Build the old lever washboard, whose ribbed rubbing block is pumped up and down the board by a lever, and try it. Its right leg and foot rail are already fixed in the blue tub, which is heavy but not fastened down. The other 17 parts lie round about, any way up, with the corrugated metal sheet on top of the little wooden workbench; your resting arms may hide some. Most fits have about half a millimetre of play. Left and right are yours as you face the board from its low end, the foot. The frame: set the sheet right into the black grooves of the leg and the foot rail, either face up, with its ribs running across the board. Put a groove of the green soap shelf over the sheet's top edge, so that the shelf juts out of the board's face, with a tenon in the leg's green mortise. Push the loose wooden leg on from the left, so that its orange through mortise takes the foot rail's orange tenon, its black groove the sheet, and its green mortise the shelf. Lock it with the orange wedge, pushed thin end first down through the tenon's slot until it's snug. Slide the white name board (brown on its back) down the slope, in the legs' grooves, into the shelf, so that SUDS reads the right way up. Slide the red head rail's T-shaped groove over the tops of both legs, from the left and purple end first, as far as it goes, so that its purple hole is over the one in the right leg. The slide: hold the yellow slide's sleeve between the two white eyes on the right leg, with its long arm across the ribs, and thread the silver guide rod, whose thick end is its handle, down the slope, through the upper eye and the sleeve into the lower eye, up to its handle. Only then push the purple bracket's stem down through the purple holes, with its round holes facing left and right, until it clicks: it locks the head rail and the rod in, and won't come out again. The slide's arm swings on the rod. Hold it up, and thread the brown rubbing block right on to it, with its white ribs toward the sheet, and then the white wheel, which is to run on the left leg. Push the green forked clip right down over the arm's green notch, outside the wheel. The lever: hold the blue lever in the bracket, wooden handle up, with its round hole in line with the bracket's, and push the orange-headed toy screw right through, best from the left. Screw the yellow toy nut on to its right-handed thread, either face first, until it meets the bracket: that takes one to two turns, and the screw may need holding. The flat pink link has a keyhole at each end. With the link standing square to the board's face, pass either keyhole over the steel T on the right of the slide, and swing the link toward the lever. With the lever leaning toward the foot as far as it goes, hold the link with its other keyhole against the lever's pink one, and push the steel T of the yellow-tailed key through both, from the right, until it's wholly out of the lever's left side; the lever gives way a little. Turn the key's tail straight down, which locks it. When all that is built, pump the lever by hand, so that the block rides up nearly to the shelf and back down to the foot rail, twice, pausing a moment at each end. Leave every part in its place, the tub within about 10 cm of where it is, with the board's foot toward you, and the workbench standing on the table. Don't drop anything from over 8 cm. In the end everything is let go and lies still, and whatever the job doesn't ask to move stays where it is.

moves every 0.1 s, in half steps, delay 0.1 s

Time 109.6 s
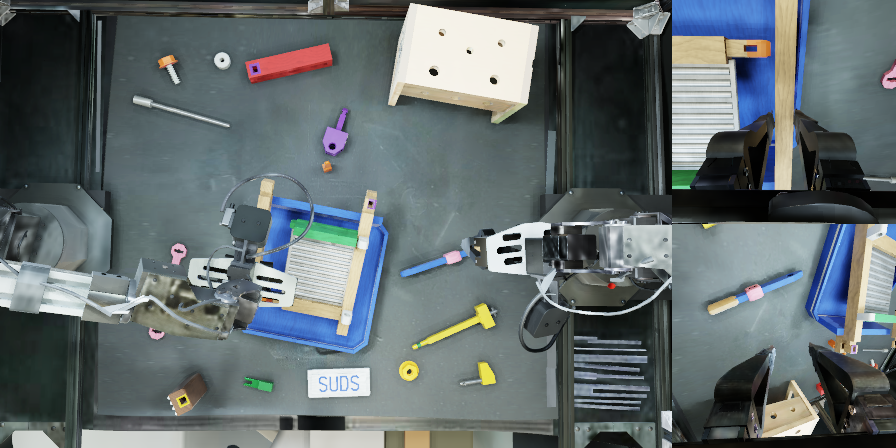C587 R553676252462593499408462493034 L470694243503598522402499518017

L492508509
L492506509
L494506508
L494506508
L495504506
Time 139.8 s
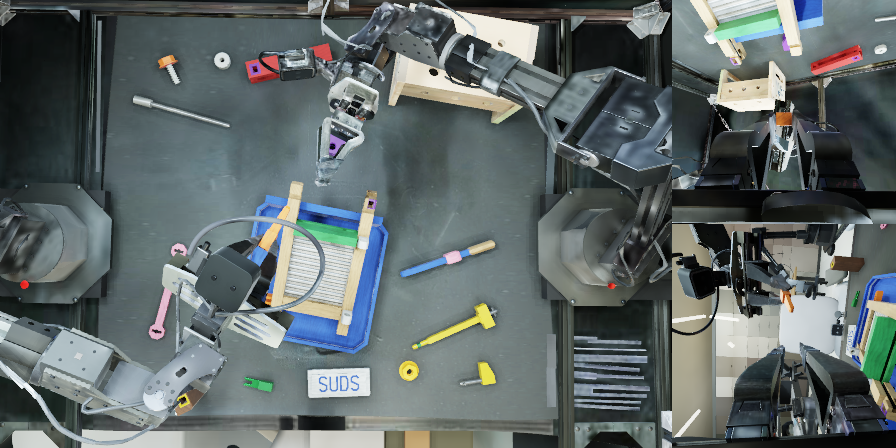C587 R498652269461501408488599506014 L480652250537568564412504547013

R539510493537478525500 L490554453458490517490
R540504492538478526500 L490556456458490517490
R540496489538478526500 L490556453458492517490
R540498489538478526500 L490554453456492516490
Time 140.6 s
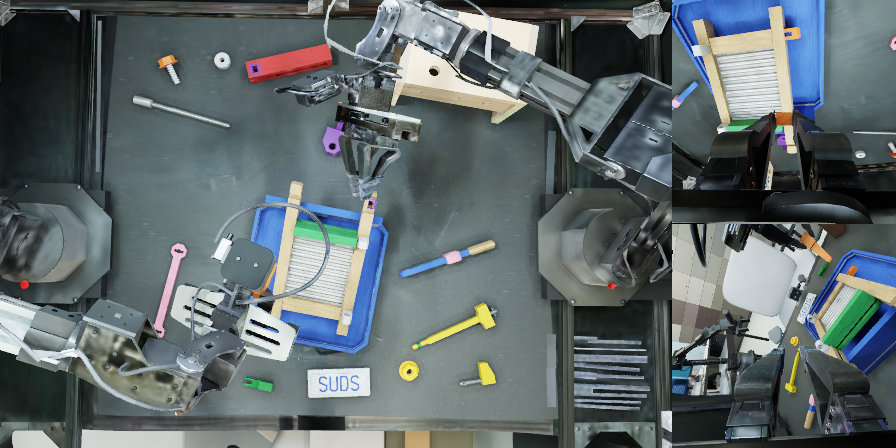C587 R512659266482533407456581538014 L476669233517596523406509533013

R541508484536478522500 L486556450456492519490
R541508484536478522500 L485558452456490519490
R540510486536478522500 L484560456459490516490
R540510486536478522500 L486560460462492515490
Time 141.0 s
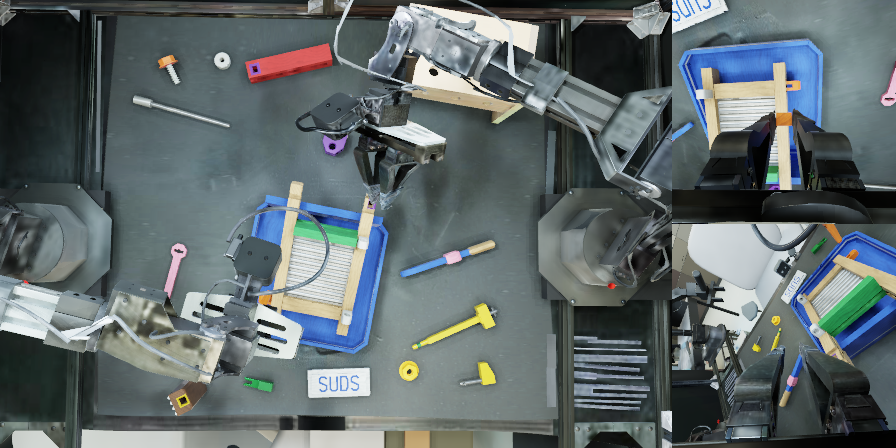C587 R518661264489551415440565547014 L474677224508600499404508526013

R541512484536478522500 L492558475470494512490
R540512486536480522500 L495558488478494511490
R541514487535480521500 L495540496488496508490
R539514488535480521500 L497524500493496505490
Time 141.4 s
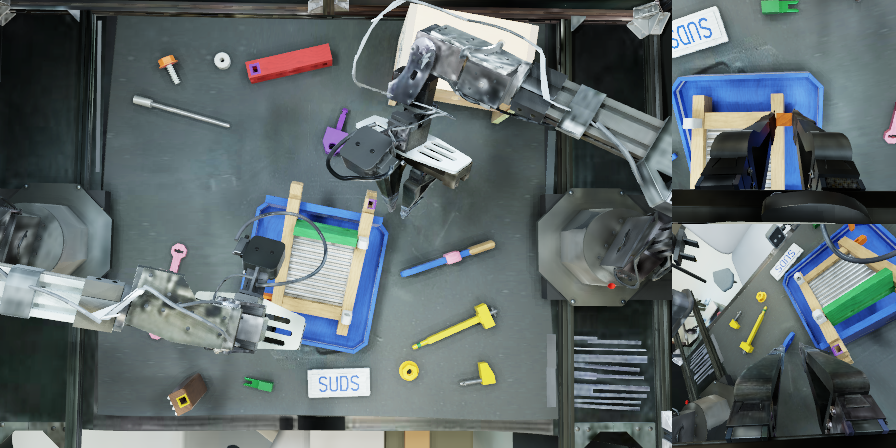C587 R525664261492567426425545549014 L473685221503599485403506522013

R539516488535480521500 L494512501
R539516488536478522500 L494510501
R539516488536478522500 L494508501
R539516488535480521500 L494508501
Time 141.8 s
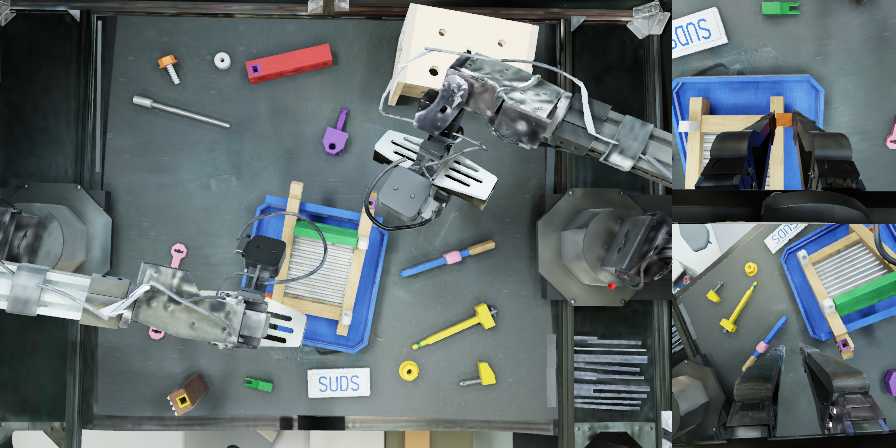C587 R532667259491580441414523545014 L473686221503599484403506522013

R540518489535480521500 L496506502
R539520490535480521500 L499504502
R537520489535480521500
R537522489535480521500
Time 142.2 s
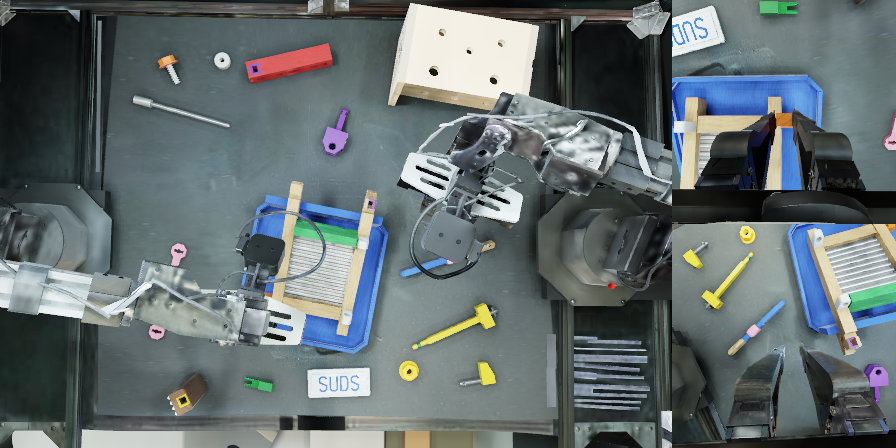C587 R538669257486590458407502536014 L473687221502599484402505521013

R537522489535480521500
R537522489535480521500
R536522491535480521500
R536522491536478519500
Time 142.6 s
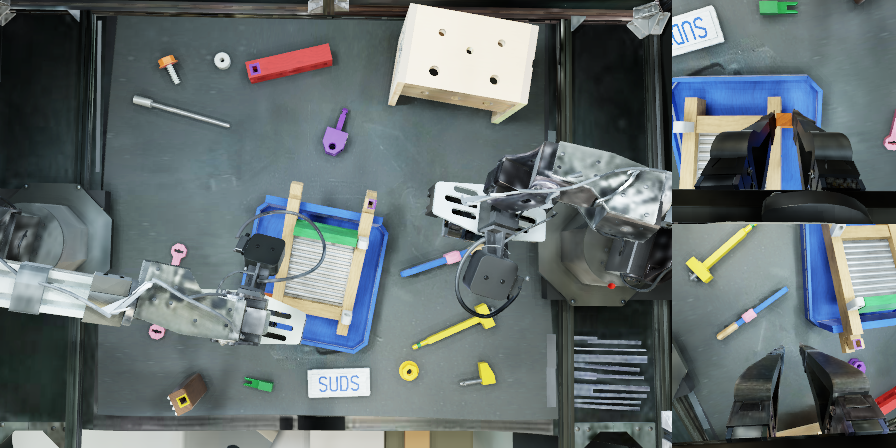C587 R545672255478594475404483521014 L473687221502599484402505521013

R533522491534480518500
R526520493529484516500
R522520495522488511500
R514516499513494506500
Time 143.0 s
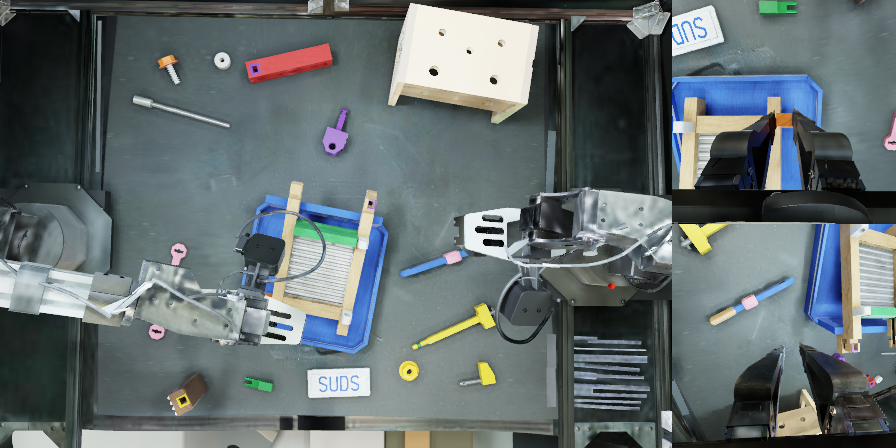C587 R550673253469594489405469504014 L473687221502599484402505521013

R511514499512496504500
R513514500512496504500
R513514497513494506500
R514516499513494506500
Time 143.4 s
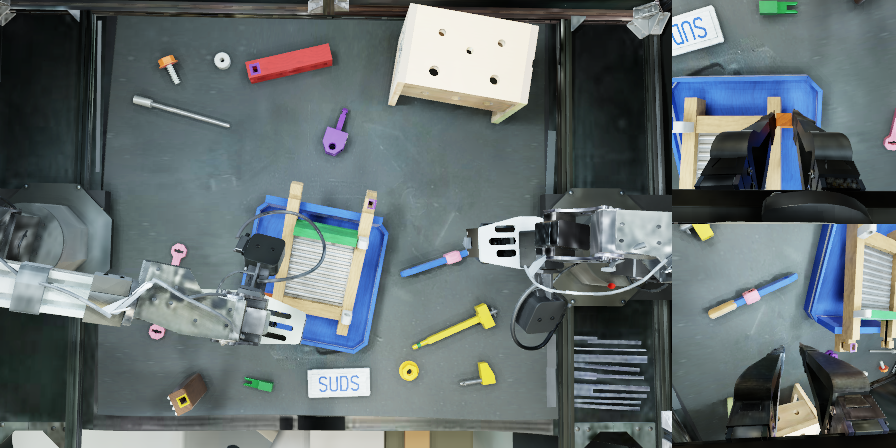C587 R552674252465593495407464497014 L473687221502599484402505521013

R513518497513494506500
R508514499509498502500
R503512500
R500510503
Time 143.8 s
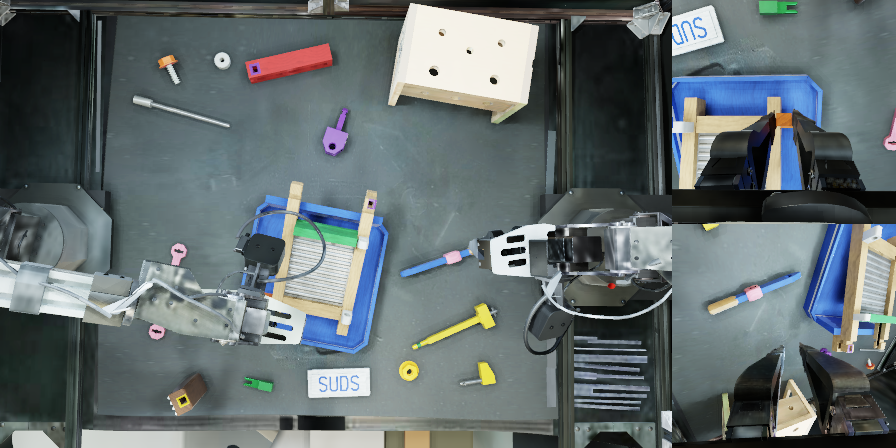C587 R554675252461592499408461492014 L473687221502599484402505521013

R500510503
R499510504
R499510502
R500510503
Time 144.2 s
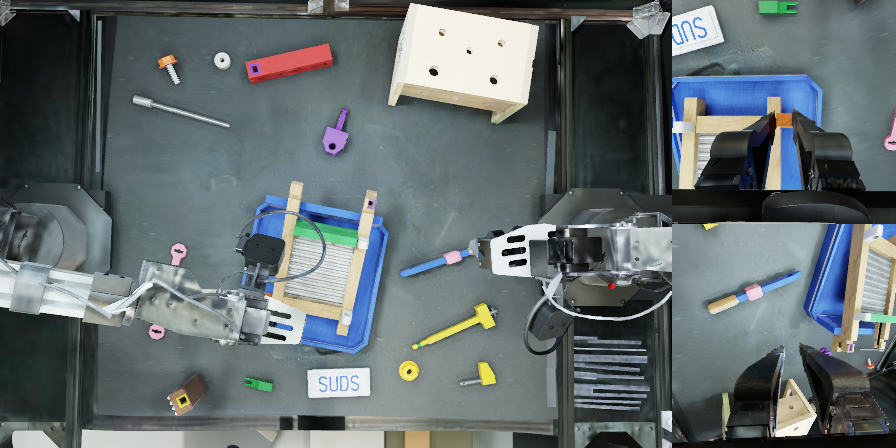C587 R554675252461592499408462492014 L473687221502599484402505521013

R499506502
hold
hold
hold
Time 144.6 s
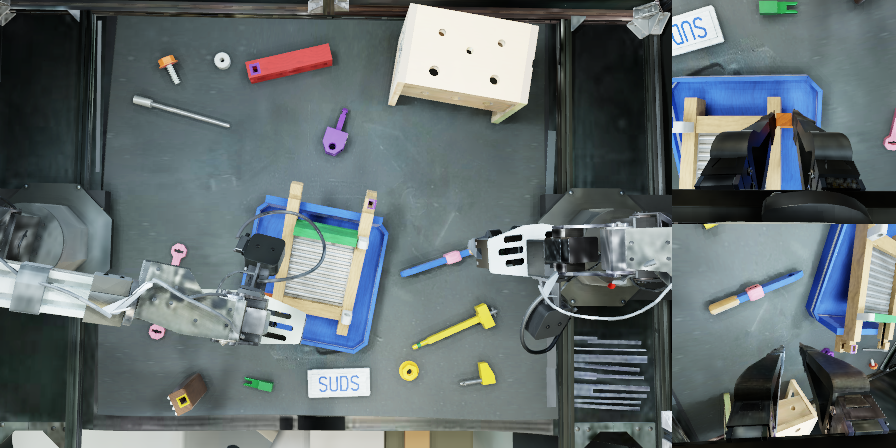C587 R554676252462593499408462493014 L473687221502599484402505521013

hold
L500506503
L502510504
L503510505
L503514505
L502516507
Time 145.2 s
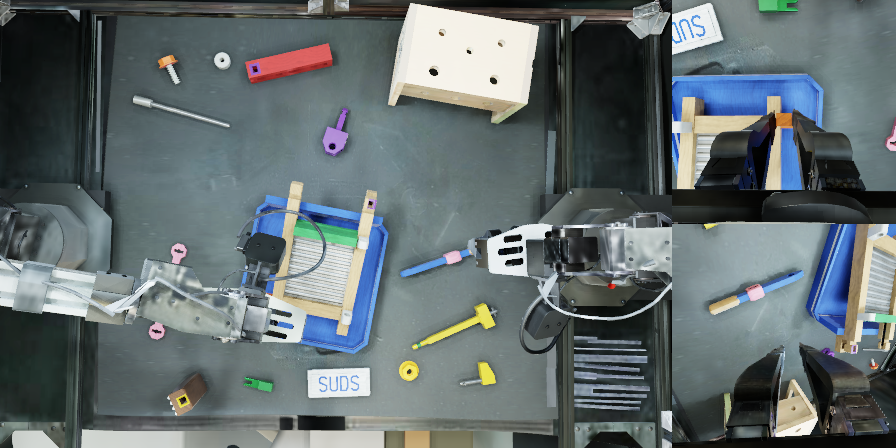C587 R554676252462593499408463493014 L473689222502599484402505521013

L502512507
L502508504
hold
hold
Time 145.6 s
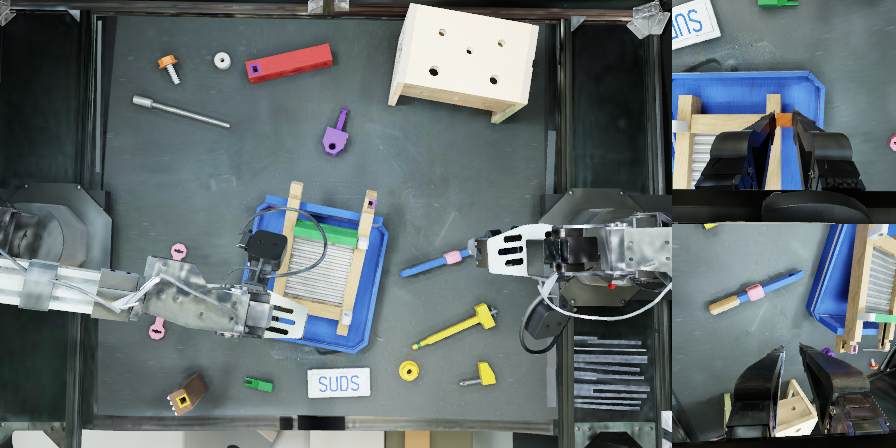C587 R554676252462593499408463493014 L473690222502599484402505521013

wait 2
L499502502
L500506503
L500506503
L502506504
L502510504
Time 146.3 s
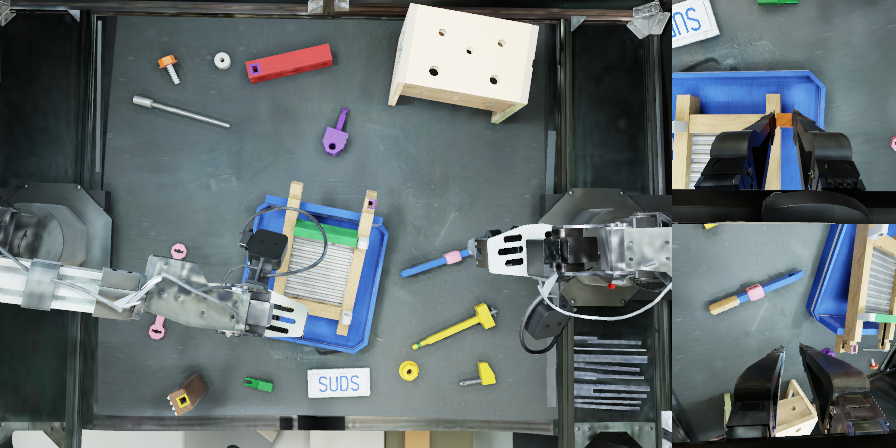C587 R554676252462593499408463493014 L473691223502599484402505521013

L503512505
L502512504
L502512504
L502514504
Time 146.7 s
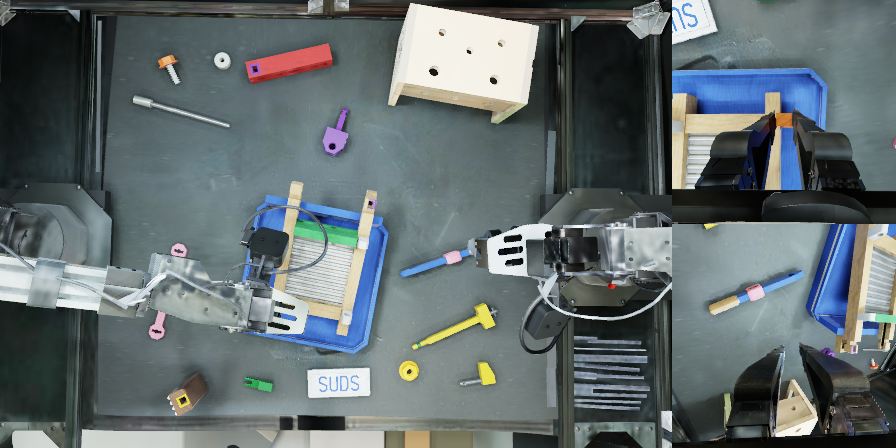C587 R554676252463593499408463493014 L474693223502599484402505521013

L502512504
L503510505
L501512506
L501510506
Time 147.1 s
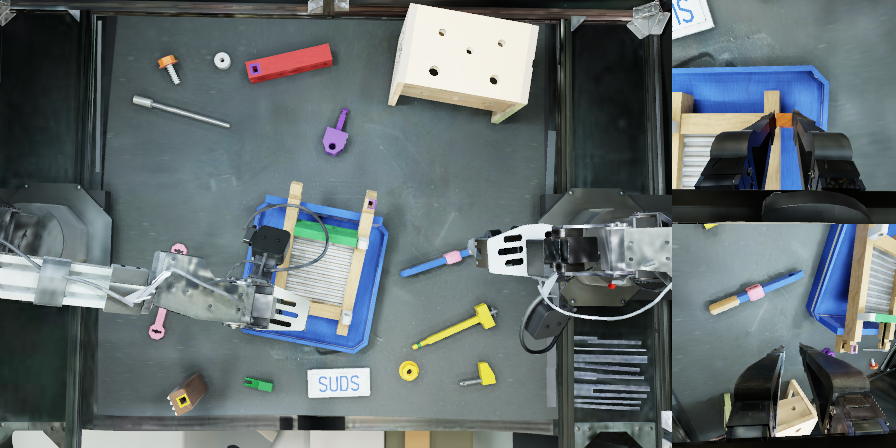C587 R554676252463593499408463493014 L474695224502599484402505521013

L502512504
L502514504
L502512504
L503512505
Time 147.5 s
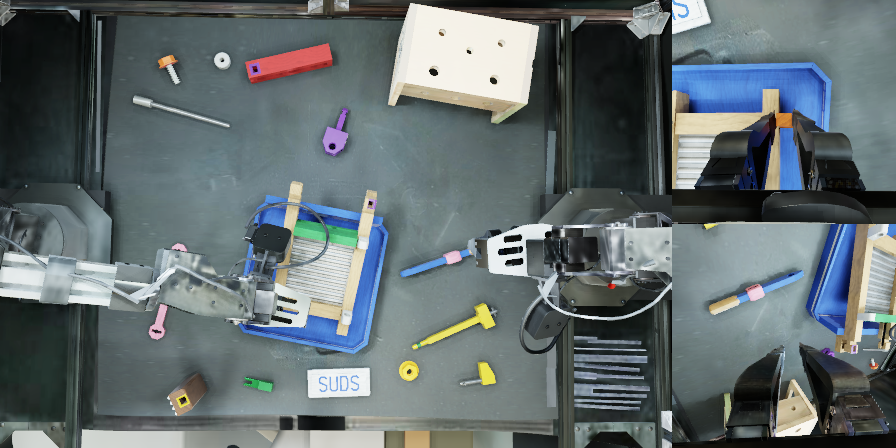C587 R554676252463593499408463493014 L474697225502599484402505521013

L502516507
L500500500
hold
hold
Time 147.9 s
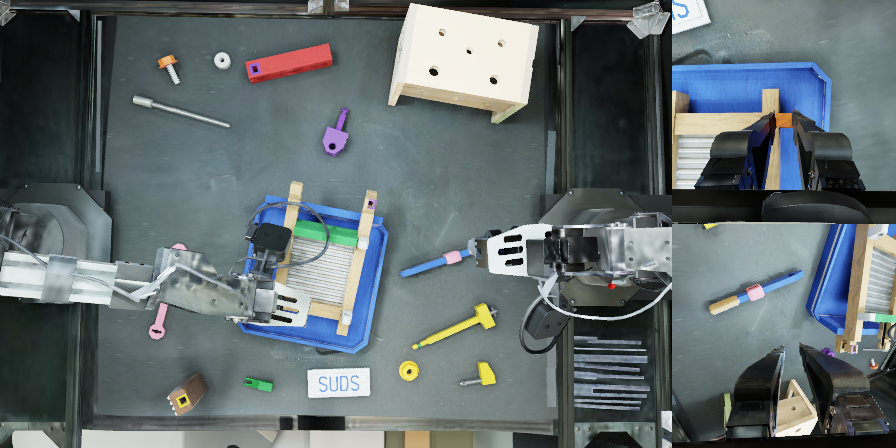C587 R554676252463593499408463493014 L474697225502599483403505522013

hold
L500502500500500500514
L500502500500500500508
L500502500500500500505
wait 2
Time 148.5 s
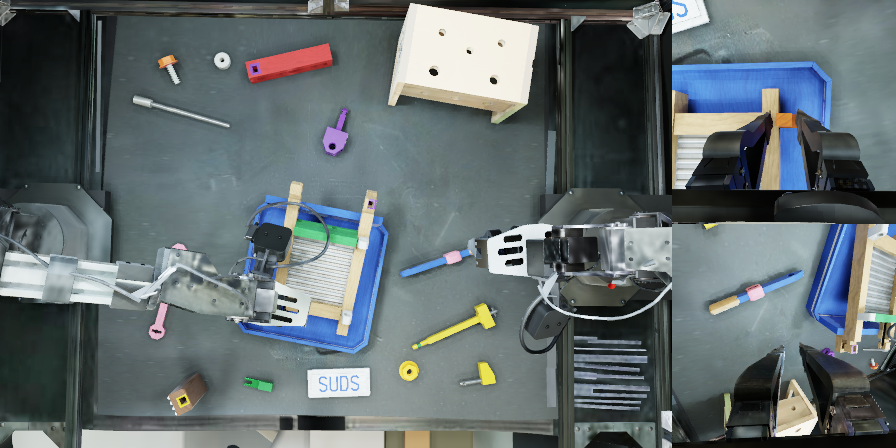C587 R554676252463593499408463493014 L474698225502599483403505522020

hold
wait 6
R485508477506486499540 L496470507501504498500
R469516456510470498540 L491442514501508498500
R473512460508472499533 L496442512503506497500
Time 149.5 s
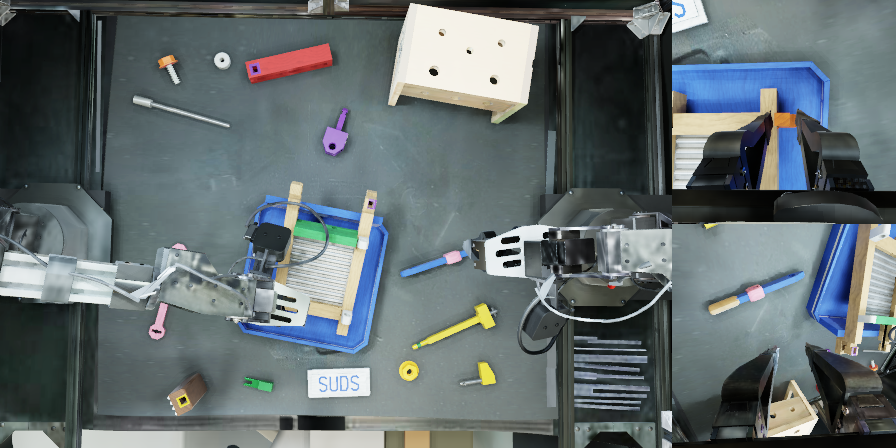C587 R552678249464593499408465486046 L473695226501599484403505523021

R467508458509470502514 L489440517505516494500
R460510451512466502505 L481440520506526492500
R452514435514456501500 L473440524507536488500
R452516432516454500500 L466446529510538488500
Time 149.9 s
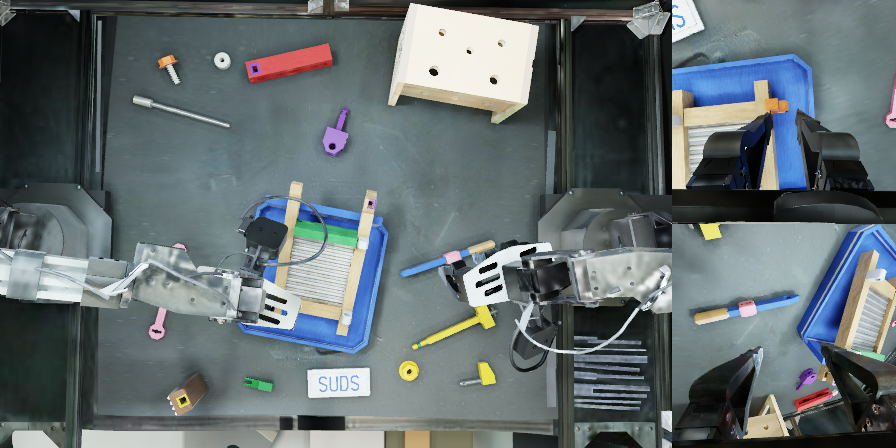C587 R546682241466594498411467467060 L470686229502599486407507536020

R451514434516454500500 L460450530510542488500
R449514435514454499500 L459454531512542489500
R449514435513454500500 L458454530512542489500
R449514435514456501500 L458456530513542487500
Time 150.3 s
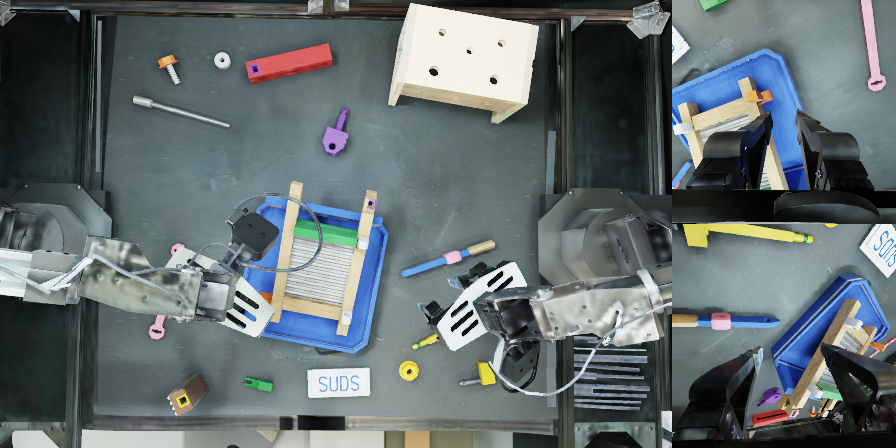C587 R539686230469595497423474442060 L462678233505599491420509559020

R451514434514456501500 L458456530513542487500
R452512432514454501500 L458456530512542489500
R452512432513454500500 L458456530512544489500
R452512432513456500500 L458458530512542489500
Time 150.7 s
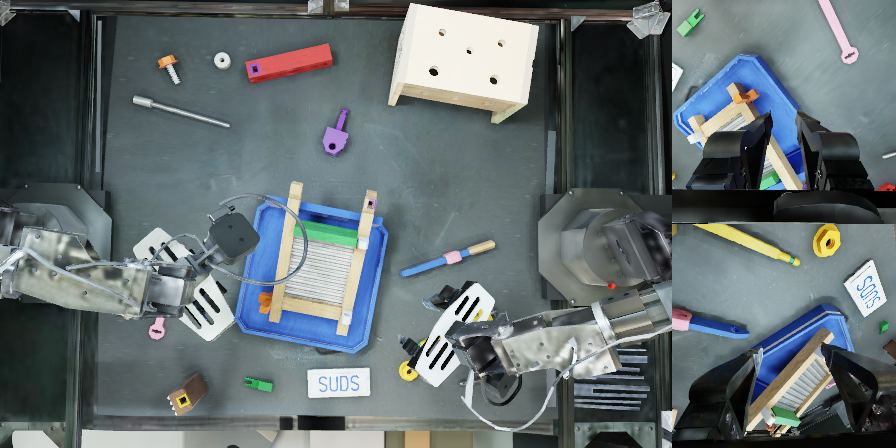C587 R531690219472596498441481422060 L455671238510599495440510579020

R452512432513456500500 L459458531513542490500
R452510432513454500500 L459460528513542490500
R452510432513454500500 L459460531513542490500
R454510434513456500500 L459460531512540489500
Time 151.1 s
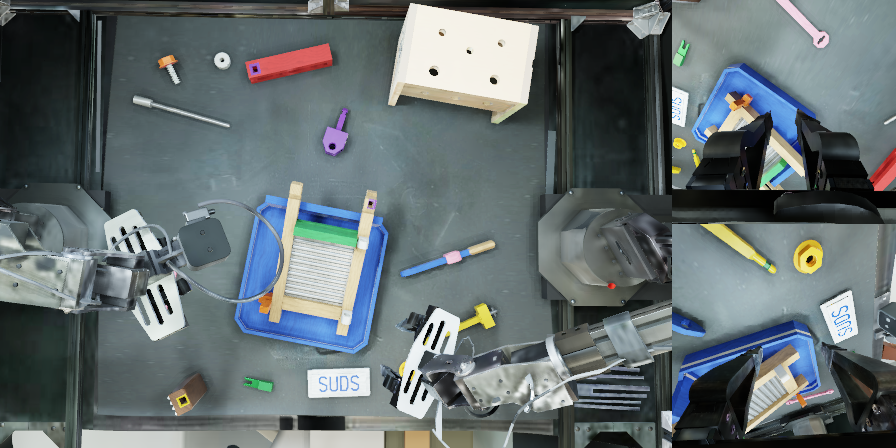C587 R523694207474597498463488408060 L447663243516599498464507593020

R470500455509470502500 L475474521508526494500
R472498459507472504500 L478478518507522495500
R470498460507472504500 L476480517508526496500
R470500458509472502500 L476476519509526495500
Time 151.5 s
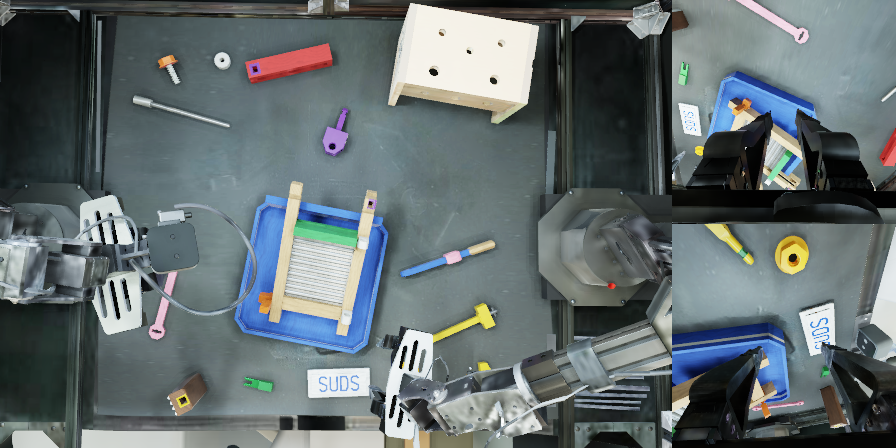C587 R518698200476597499479494402060 L442658246520598499481505598020

R480492471506480502500 L486486514505516497500
R482490475503482503500 L490488510504512498500
R482488478503484503500 L491490511504512498500
R483488476503484503500 L490490510504514498500
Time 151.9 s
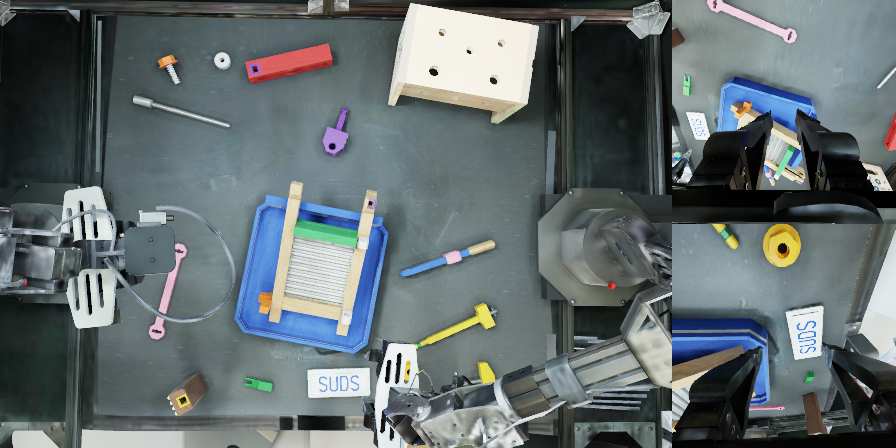C587 R514699196477597500489497401060 L439656248523597500490502600020

R485488477503486503500 L492492509504512498500
R486486479502486504500 L492494506503510500500
R486486479502486504500 L495494506503510500500
R488486480502486504500 L495494506503510500500
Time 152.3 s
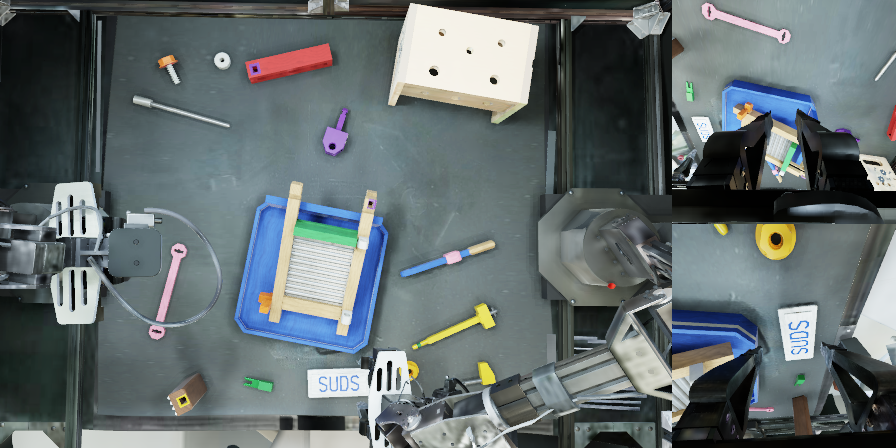C587 R513700193477597500495499400060 L437654249524597500497500600020

R488486483502488504500 L495494506503510500500
R491484485502490504500 L499496504
R495482491500492503500
R495480493499494504500
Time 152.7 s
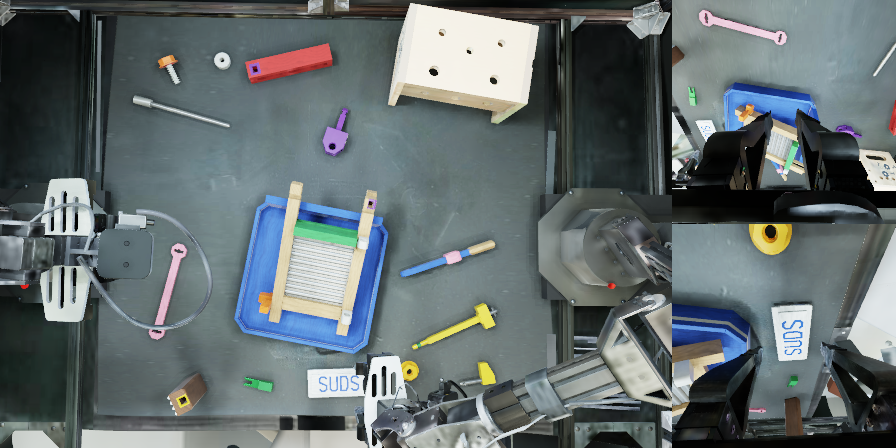C587 R512701191478597501499501400060 L436653250525597500501499600020

R495480493499496504500
R494480495
R495480496 L504502501
R497480495
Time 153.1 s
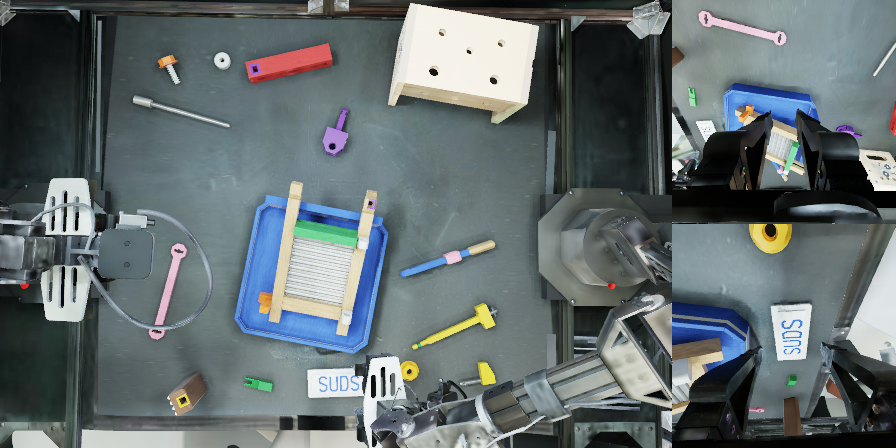C587 R512701191478597501499501400060 L436653250524597500501499600020

R498484496
R497484497
R498488499
R498492499
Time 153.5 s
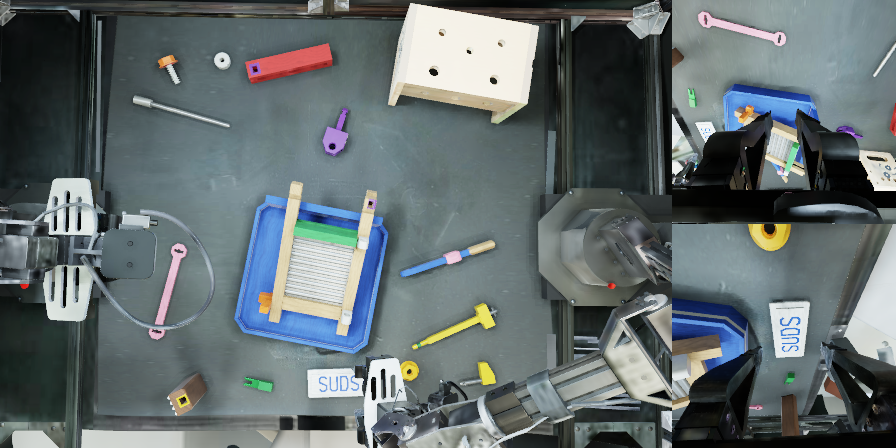C587 R511699191477597500500500400060 L437653250524597500501499600020

hold
hold
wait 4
R494522501
R492540501500500500500
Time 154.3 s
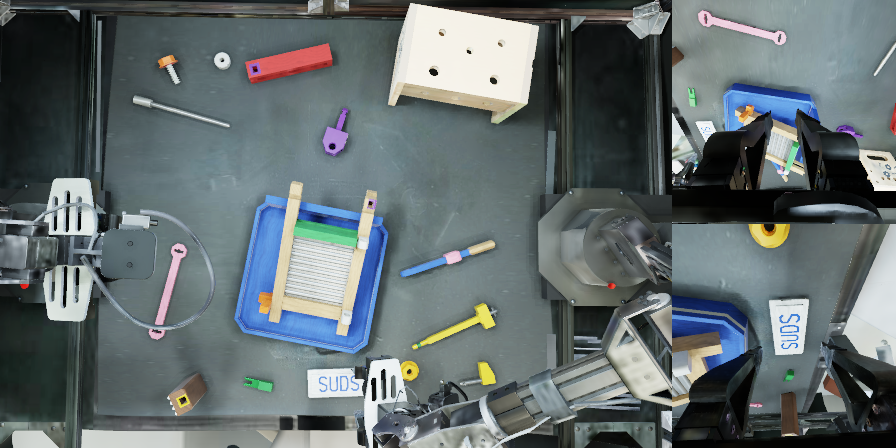C587 R511699190476597500501500400060 L437653250524597500501499600020

R490552500502498501500
R493556505
R499546507
R504546511502502494500
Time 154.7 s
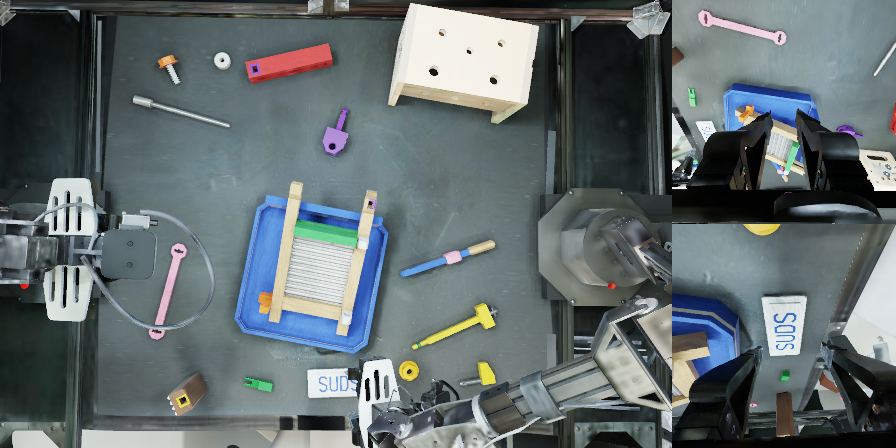C587 R508703189473596498503499400060 L437653250524597500501499600020

R504544511502502494500
R504546511502502494500
R504544514504504495500
R503544515504504495500
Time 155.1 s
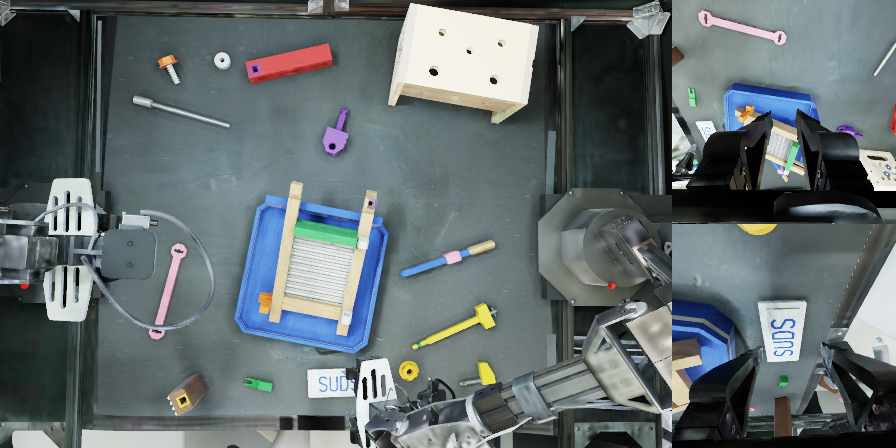C587 R508706188472596498503499400060 L437653250524597500501499600020

R503542515502504494500
R505540517502504494500
R505534517502504494500
R507530516504504495500
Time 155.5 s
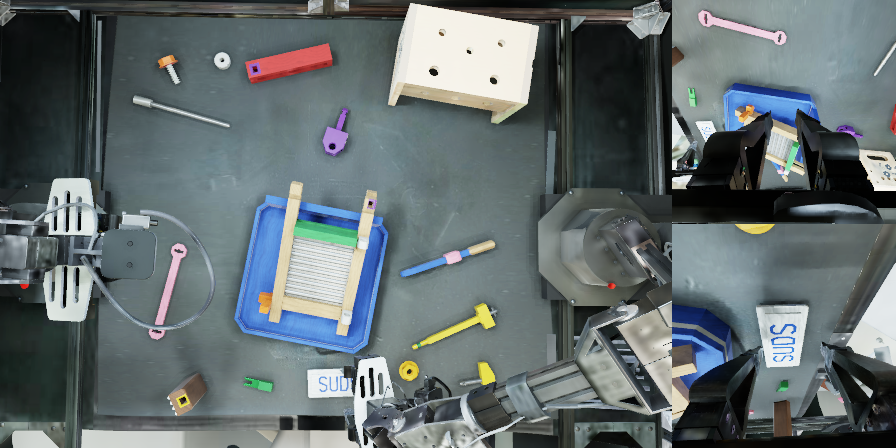C587 R507708188472596498503499400060 L437653250524597500501499600020

R509528515504504495500
R509526515502504494500
R509526515504504493500
R509526515504504493500
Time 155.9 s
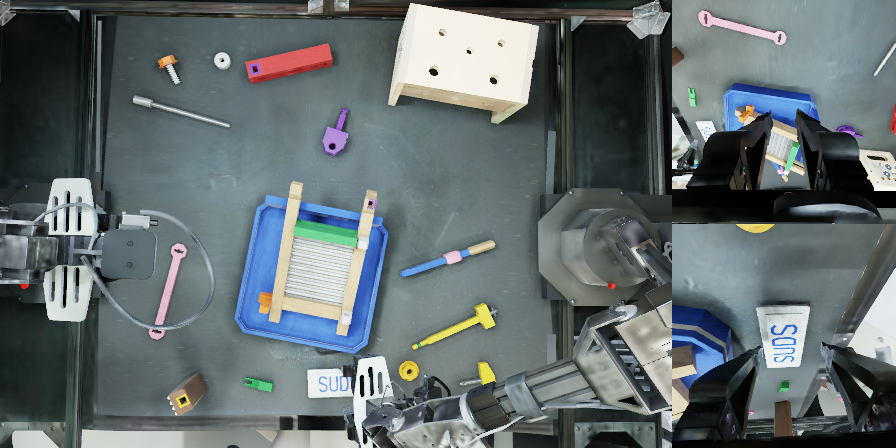C587 R507709188473596498503499400060 L437653250524597500501499600020

R505518512
R504510508
R503506505
hold
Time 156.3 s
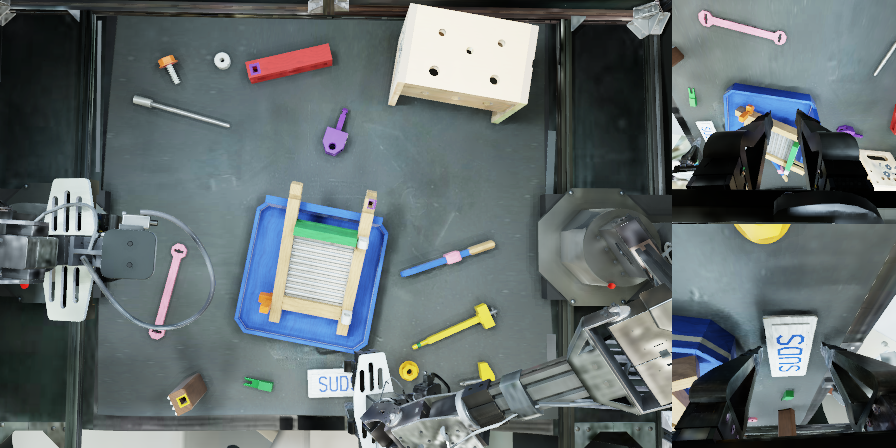C587 R508712190474597500502500400060 L437653250524597500501499600020

hold
hold
hold
R500500500500500500460
R500500500500500500460
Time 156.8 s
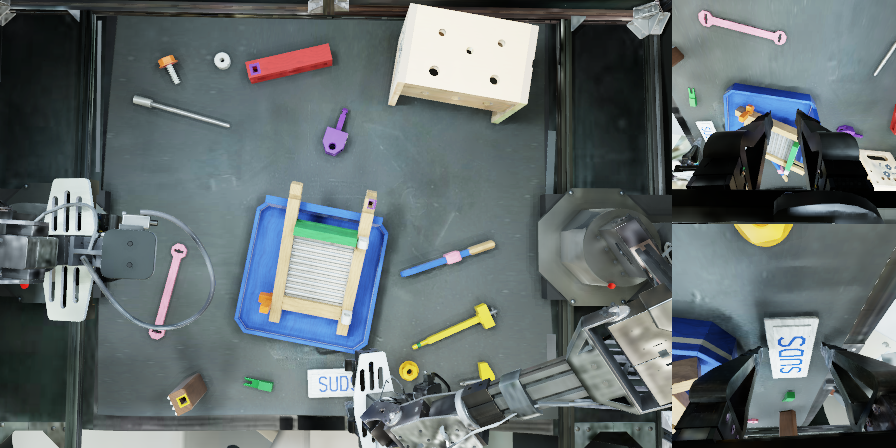C587 R508712190475597500502500400048 L437653250524597500501499600020

R501500498500498500460
R500500500500500500460
R500500500500500500460
hold
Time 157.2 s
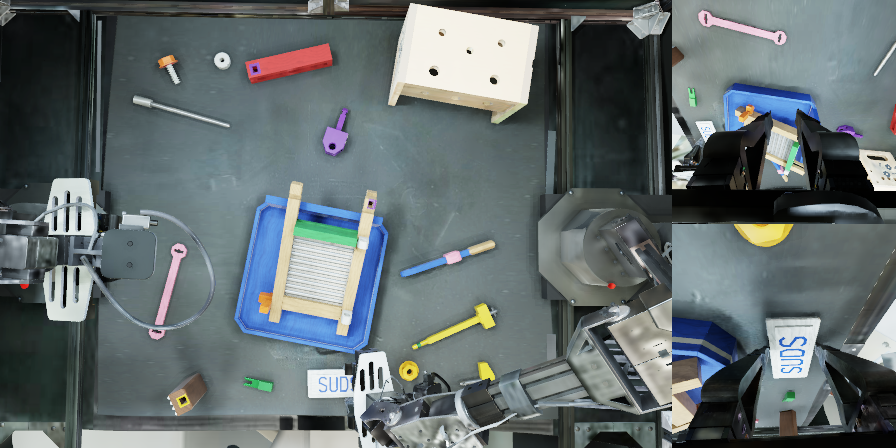C587 R508712190475597500502500400047 L437653250524597500501499600020

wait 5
R500468503
R499434507
R499400517502500501490
R489372522501502506490
R486360533501504506490
